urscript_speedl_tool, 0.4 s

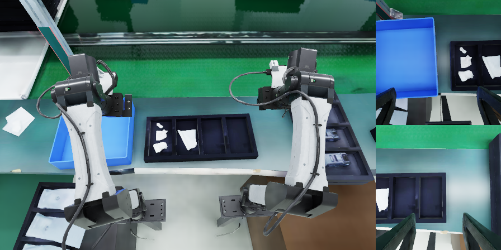R 270 557 418, -2 87 49, 100 0 5, 57. L -232 557 383, -3 89 46, 100 1 4, 98. Camera 859, 1 86 50, 100 -1 0

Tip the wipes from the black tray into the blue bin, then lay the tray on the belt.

speedl(in_tool([-0.054, -0.063, 0.089, 0.01, 0.08, -0.01]), a=5) # right
rq_move(115) # right
speedl(in_tool([-0.060, -0.015, -0.005, 0.03, 0.13, -0.02]), a=5) # left
rq_move(0) # left
